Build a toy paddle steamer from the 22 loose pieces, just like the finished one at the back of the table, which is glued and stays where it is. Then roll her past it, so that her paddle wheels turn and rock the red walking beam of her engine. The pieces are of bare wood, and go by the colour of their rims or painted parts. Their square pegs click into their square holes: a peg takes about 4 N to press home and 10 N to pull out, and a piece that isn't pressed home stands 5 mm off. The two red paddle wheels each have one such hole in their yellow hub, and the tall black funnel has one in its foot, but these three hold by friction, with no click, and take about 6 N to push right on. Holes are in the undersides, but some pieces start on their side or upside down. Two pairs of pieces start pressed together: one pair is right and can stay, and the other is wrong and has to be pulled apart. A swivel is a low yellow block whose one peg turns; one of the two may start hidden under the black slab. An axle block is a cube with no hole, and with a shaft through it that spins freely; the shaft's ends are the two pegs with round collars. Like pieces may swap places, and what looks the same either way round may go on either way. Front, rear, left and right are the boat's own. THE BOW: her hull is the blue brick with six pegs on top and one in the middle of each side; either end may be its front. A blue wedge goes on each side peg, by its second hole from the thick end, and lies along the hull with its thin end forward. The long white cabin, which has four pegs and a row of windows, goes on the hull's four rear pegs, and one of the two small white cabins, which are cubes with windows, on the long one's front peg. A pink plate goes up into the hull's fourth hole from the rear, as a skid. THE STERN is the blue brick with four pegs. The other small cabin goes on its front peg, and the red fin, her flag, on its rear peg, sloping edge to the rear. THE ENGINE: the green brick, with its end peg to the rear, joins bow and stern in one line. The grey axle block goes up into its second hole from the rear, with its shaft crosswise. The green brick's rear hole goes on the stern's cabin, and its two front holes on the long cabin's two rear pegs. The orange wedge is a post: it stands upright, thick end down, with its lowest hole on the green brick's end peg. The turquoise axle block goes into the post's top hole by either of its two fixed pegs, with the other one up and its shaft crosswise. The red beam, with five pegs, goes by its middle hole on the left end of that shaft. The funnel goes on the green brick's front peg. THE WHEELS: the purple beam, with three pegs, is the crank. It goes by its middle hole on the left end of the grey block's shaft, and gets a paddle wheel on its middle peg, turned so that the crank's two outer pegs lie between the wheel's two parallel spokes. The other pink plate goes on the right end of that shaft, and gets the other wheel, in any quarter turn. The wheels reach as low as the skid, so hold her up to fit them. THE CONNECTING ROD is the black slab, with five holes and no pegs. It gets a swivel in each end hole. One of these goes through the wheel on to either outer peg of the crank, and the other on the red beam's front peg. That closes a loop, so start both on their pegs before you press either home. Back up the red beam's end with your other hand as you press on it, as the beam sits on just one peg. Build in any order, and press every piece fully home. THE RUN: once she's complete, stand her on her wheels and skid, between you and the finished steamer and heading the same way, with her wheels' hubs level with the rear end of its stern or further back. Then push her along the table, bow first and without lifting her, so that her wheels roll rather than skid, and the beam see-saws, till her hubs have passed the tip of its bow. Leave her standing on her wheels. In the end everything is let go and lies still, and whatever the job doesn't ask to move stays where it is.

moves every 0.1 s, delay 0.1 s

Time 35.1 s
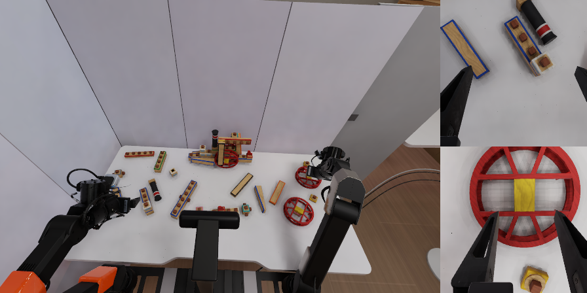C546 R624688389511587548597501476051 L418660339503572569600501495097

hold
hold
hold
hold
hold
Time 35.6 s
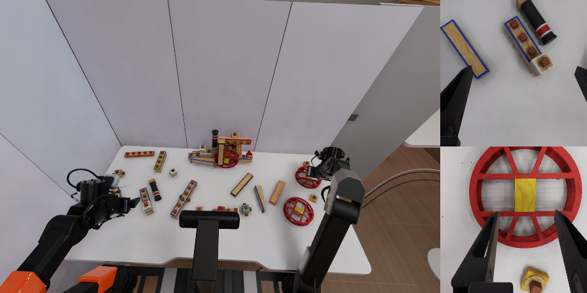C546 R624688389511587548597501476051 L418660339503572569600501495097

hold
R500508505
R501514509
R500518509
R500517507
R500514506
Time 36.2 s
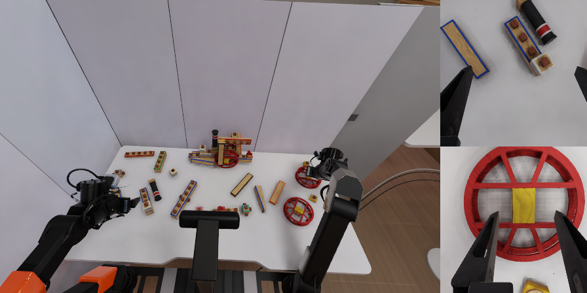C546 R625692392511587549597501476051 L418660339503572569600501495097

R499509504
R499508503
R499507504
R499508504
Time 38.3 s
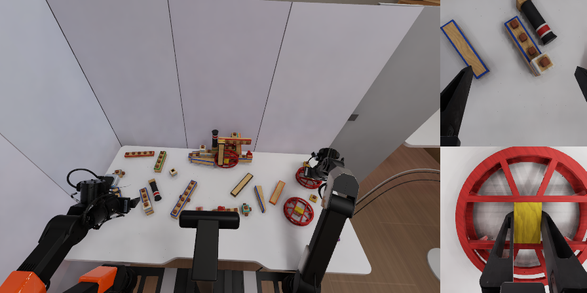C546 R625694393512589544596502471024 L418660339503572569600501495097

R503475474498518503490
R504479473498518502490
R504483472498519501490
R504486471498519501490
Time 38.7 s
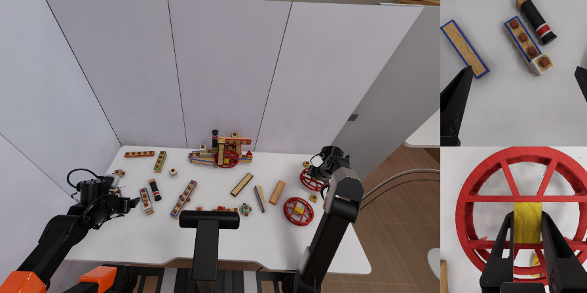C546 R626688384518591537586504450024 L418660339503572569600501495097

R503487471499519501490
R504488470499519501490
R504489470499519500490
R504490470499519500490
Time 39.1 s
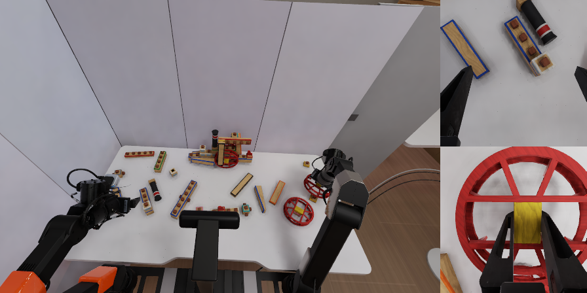C546 R627686371526593527566503425024 L418660339503572569600501495097

R503491470499519499490
R504492469499520499490
R504493469500519498490
R504494469500519498490
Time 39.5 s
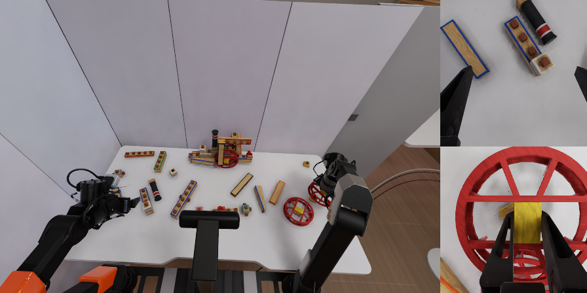C546 R628684360532593516543501410024 L418660339503572569600501495097

R503495469500519498490
R504496469500519497490
R504498468500519496490
R503499468500519496490
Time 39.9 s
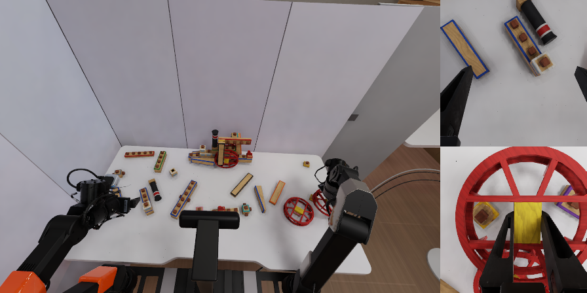C546 R629684348539592505517499401024 L418660339503572569600501495097

R503500469501519496490
R503500469501519495490
R503503471501517495490
R503504476502514496490
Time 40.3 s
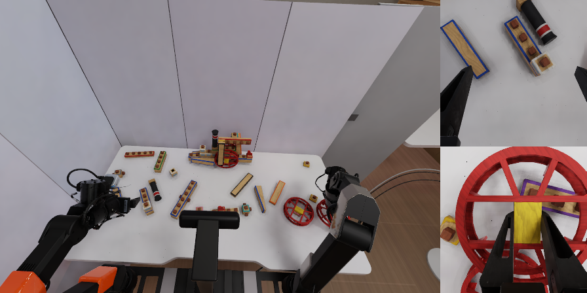C546 R630686337543590495493498400024 L418660339503572569600501495097

R503504481502511496490
R503501489501507497490
R502503494501504498490
R502505495501503498490
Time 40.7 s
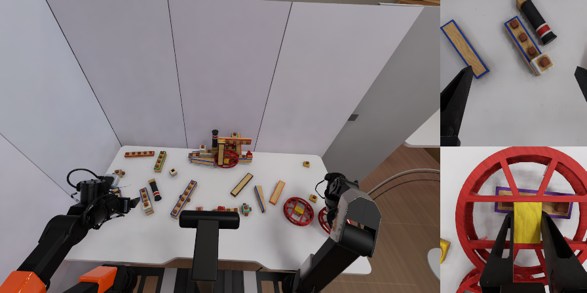C546 R630688331546588490480500402024 L418660339503572569600501495097

R502507494501503499490
R502505495501503499490
R502503496501503499490
R503503497501502498490
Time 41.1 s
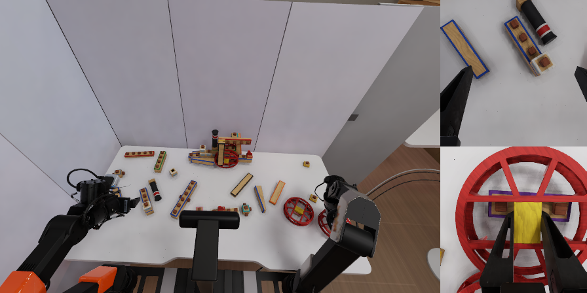C546 R630691329546588489476500403024 L418660339503572569600501495097

R505504497501502498490
R504504497
R503501499
R502500500
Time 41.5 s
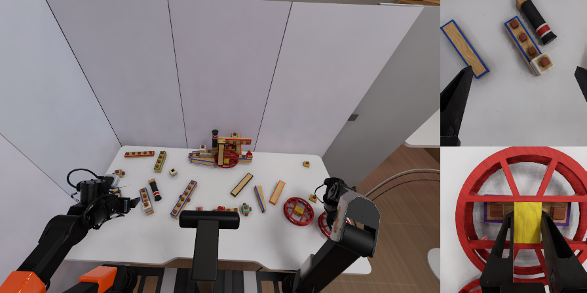C546 R631693328547587488475500403024 L418660339503572569600501495097

R502499500
R502499500
R502499500
R502499500
R502499500
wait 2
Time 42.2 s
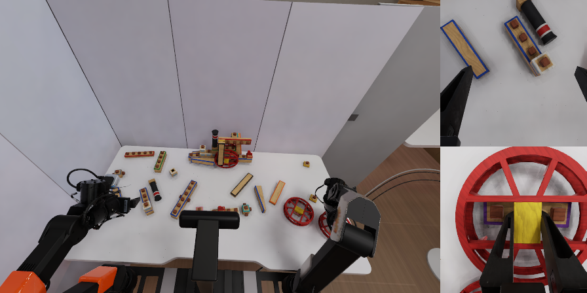C546 R631693328548587488475501403024 L418660339503572569600501495097

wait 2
R502501499500503499490
R505502498499504498490
R503502498
R501502499
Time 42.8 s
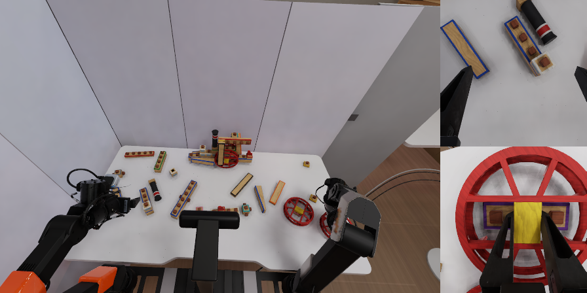C546 R632692327549586487472501404024 L418660339503572569600501495097

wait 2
R500503500
R500503500
R500505500
R499506500
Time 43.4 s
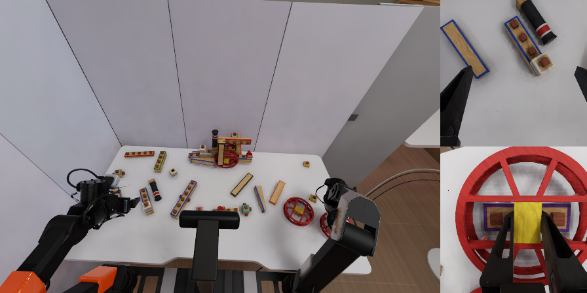C546 R633693327549586487472502404024 L418660339503572569600501495097

R499507500
R499506500
R499505500
R499503500
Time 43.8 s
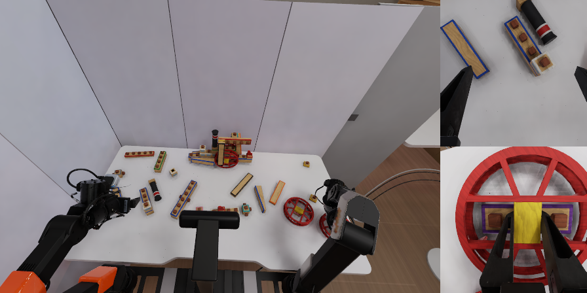C546 R633694327549586487471502404024 L418660339503572569600501495097

R499502500
R499502500
R499502500
R499503500
R499502500
R499502500
R499502500
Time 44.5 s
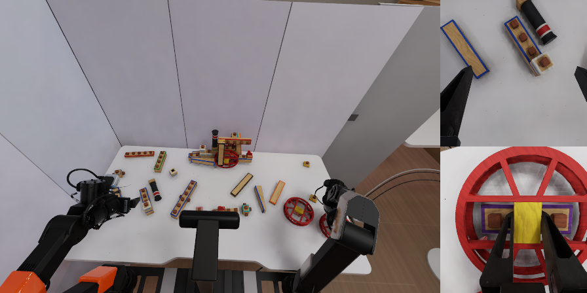C546 R633694327550586486471502404024 L418660339503572569600501495097

hold
R499502500
R499502500
hold
R499502499
R497501499
R497501499
R498501499
R499502499
R498504499
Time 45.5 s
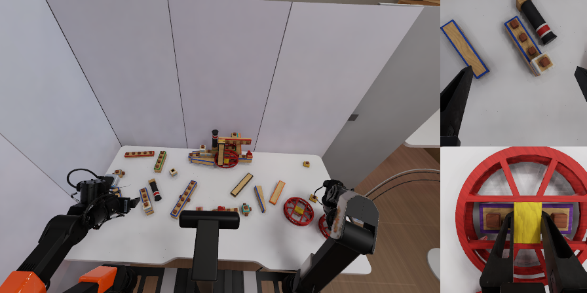C546 R632695327549586486471501404024 L418660339503572569600501495097

R497506499499499501490
R496506498499499503490
R495507498499499503490
R495509498498500504490
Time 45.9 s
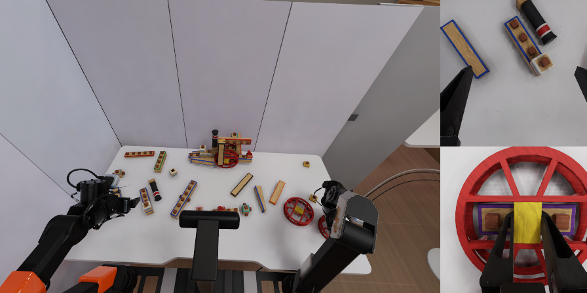C546 R632697327549586486471502404024 L418660339503572569600501495097

R494511497498499504490
R494513496497499505490
R493513496497500505490
R493512496497500505490
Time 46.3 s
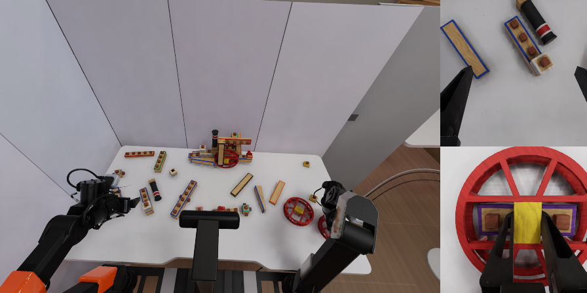C546 R632697327549586487471502404023 L418660339503572569600501495097

R493512497497499505490
R493512496497499505490
R493512496497499505490
R494512496497500505490
R496509498498500504490
R497506499499500502490
R499503501499500501490
R501500502500500500490
R502500501
hold
R501500502
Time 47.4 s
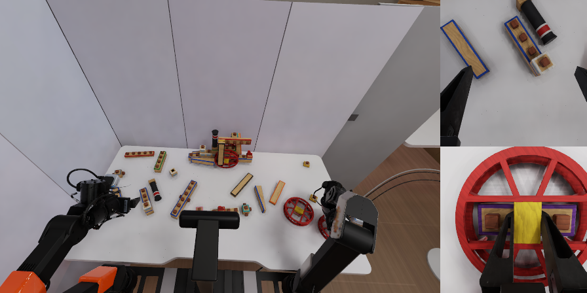C546 R632697327550586486471501404023 L418660339503572569600501495097

R500500502
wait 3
R500501501500499500514
R500501501500499500508
R500500501500500500506
hold
hold
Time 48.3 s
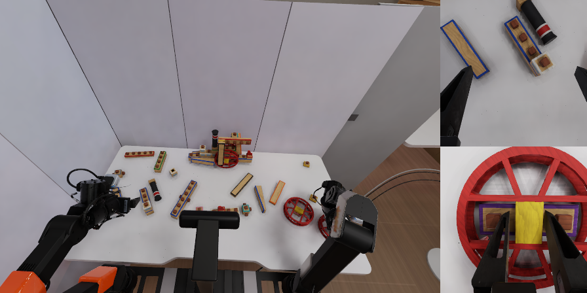C546 R632697327550586487471502404031 L418660339503572569600501495097

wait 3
R494490501
R489480503
R489477519502493501500
R491478531504487502500
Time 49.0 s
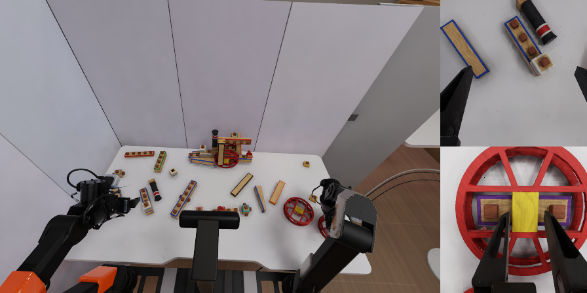C546 R629693329548587486473499404031 L418660339503572569600501495097

R495487523503491501500
R498494524502490501529
R499499530502485502529
R500500539503481502517
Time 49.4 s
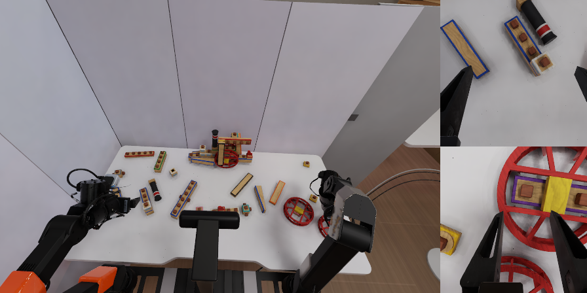C546 R628689340547588498491502400057 L418660339503572569600501495097

R501501540503481502500
R501501540504482501500
R501501539504482500500
R501501538503482499500
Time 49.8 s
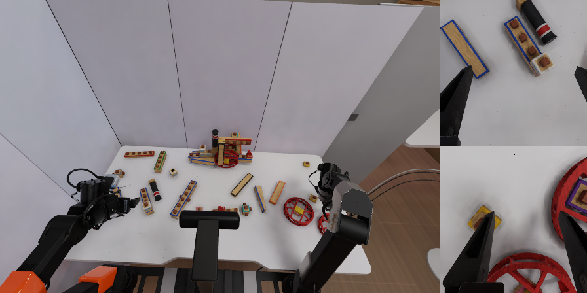C546 R628690354543589513518506402059 L418660339503572569600501495097

R501501538504482499500
R500501538504482499500
R501501537504482498500
R501501537504482497500
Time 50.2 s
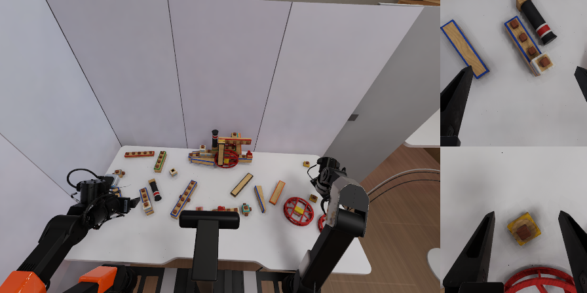C546 R628690367540588526540509409059 L418660339503572569600501495097

R501501537504483496500
R500501537504482496500
R500501537504482496500
R501502535504483495500
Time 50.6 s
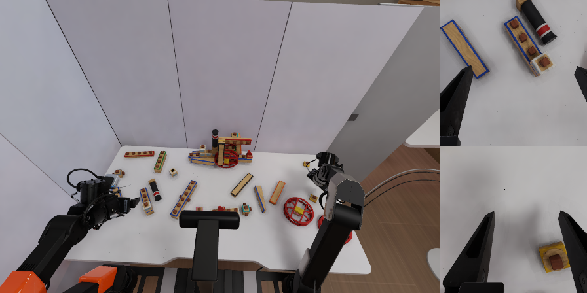C546 R628690382535584542565511425059 L418660339503572569600501495097

R500502535504483494500
R500502535504483494500
R500502535505483493500
R501502532505485493500
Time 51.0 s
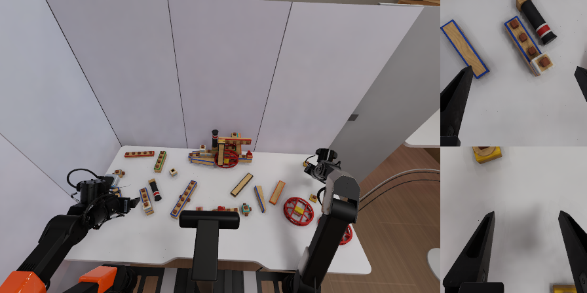C546 R628690394530579553581508441059 L418660339503572569600501495097

R500503527504488494500
R500502523503490495500
R500501514502494498500
R500502511501497499500
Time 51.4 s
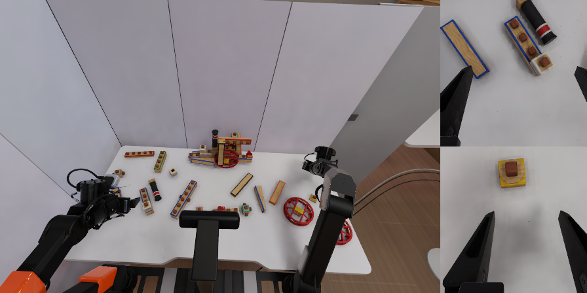C546 R628691404526574562590504456059 L418660339503572569600501495097

R501502511501497498500
R501503511502496497500
R500503510502496498500
R500502509501497498500
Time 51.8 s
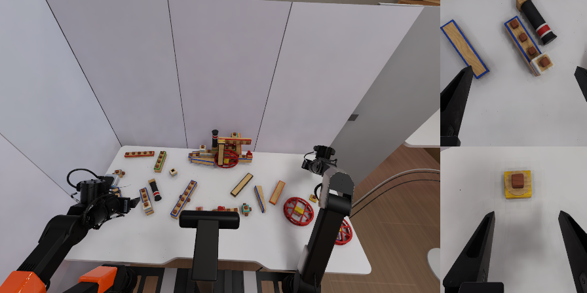C546 R629691407525573564592503460059 L418660339503572569600501495097

R501502509501497498500
R501501509501497498500
R500501508
R500500505
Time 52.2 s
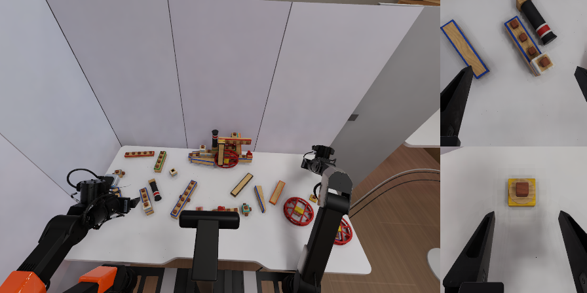C546 R629692410525572565593501463059 L418660339503572569600501495097

R499499503
R499499501
R499498501
R500498501
R499498501
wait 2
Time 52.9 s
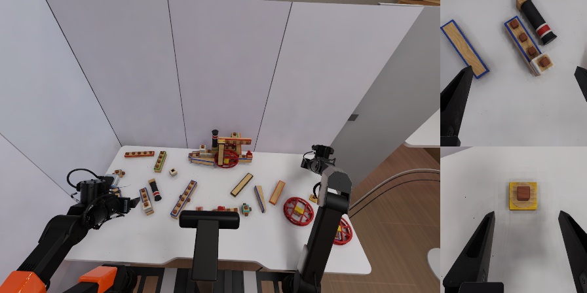C546 R629693411525572565593501464059 L418660339503572569600501495097

hold
hold
R503505506
R504511511
R504515512500501500500
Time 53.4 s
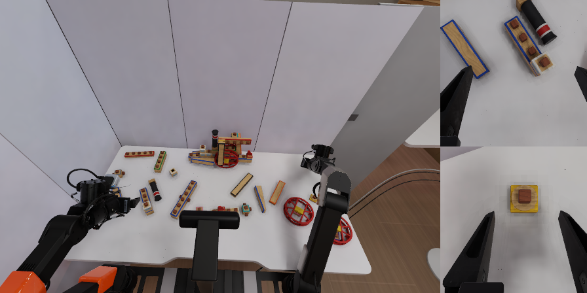C546 R629692412525571566593501464059 L418660339503572569600501495097

R503517510
R503514508
R503511507
R503509505
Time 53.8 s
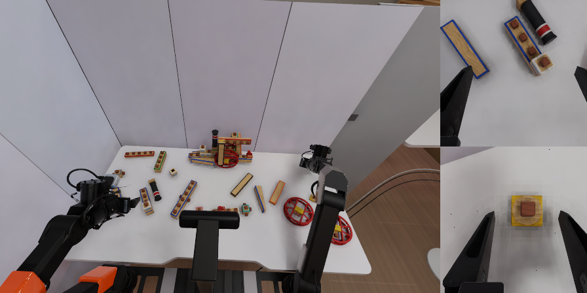C546 R630697416525571566593501464059 L418660339503572569600501495097

R503508505
R503507504
R503507504
R503507504
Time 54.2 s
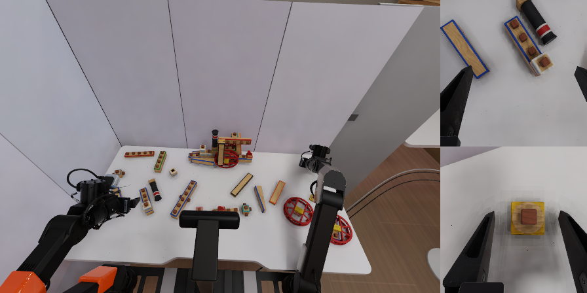C546 R631699418525571566593501464059 L418660339503572569600501495097

R502505502499501501460
R502504500499501501460
R501503499500500500460
R501502499500500500471
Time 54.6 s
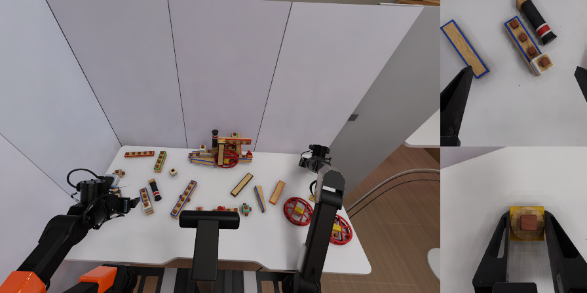C546 R631700419525571566593501464030 L418660339503572569600501495097

R501502499500501500471
R501502499499501501470
hold
R500502499
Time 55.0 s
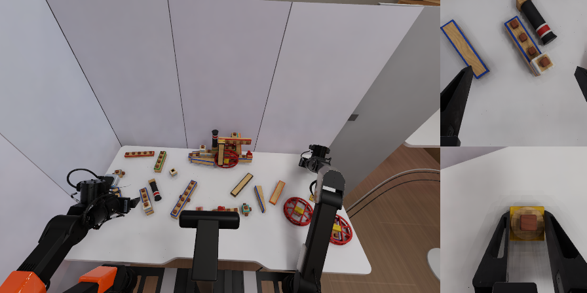C546 R631700419525571566593501464030 L418660339503572569600501495097

hold
hold
R499489500
R498478500
R484470497499502502490
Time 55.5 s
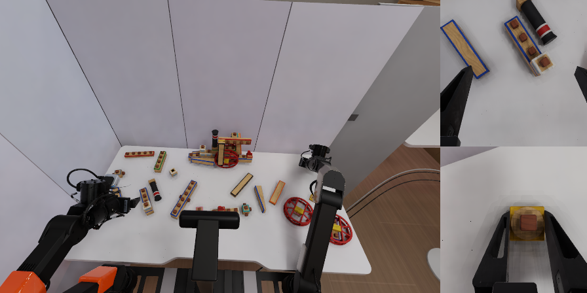C546 R631699418524573564593501463030 L418660339503572569600501495097

R470467494499504503490
R459470492499503503490
R459474491499502503490
R464480488498503503490
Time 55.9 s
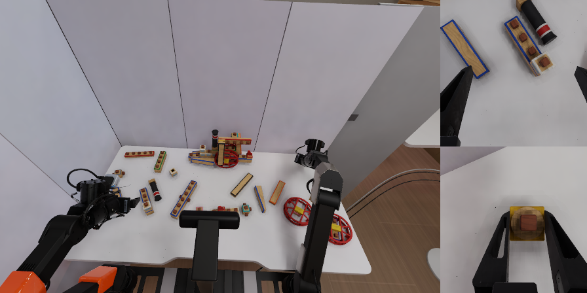C546 R618691415524577560590505458030 L418660339503572569600501495097

R466484485497504502490
R465485483498504502490
R464485483498503502490
R466485480498503502490
